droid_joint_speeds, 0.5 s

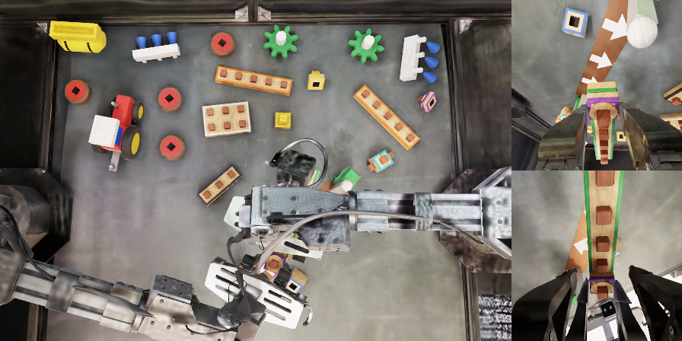R joints -1 20 -13 12 91 112, -38 -48 159, -21 -15 -97, -36 -91 22, 52. L joints -18 22 -8 24 67 83, -76 -36 139, 28 -30 -91, 36 91 -18, 30. Camera -6 -8 861, 12 1 -99, 0 -100 -1

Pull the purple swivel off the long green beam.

[0.00, -0.02, 0.07, 0.00, -0.07, 0.00, 0.21, 0.00, 0.00, 0.00, 0.00, -0.01, 0.00, 1.00]
